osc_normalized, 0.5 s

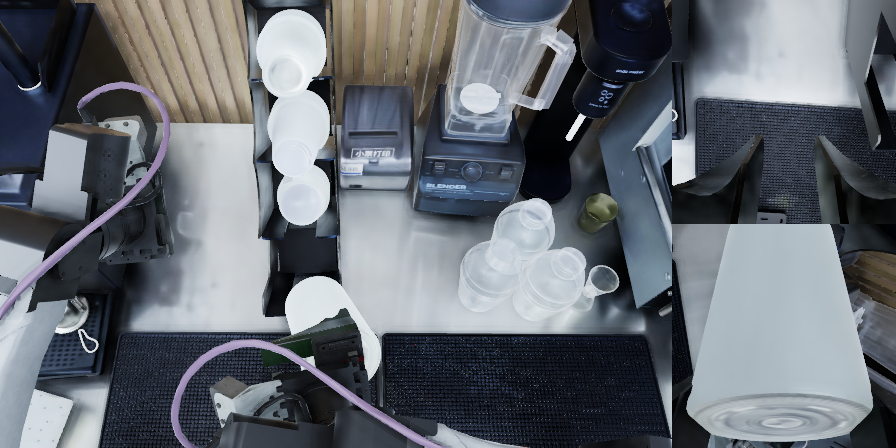R 161 13 304, 73 19 -66, 64 13 75, 75. L 292 251 320, 60 0 -80, 8 -99 6, 32. Camera -3 4 948, 45 3 -89, 3 -100 -2

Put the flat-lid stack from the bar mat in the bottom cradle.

[0.066, 0.113, -0.048, -0.009, 0.012, -0.038, 0.18, 0.029, 0.042, 0.036, -0.008, -0.005, 0.014, 0.26]
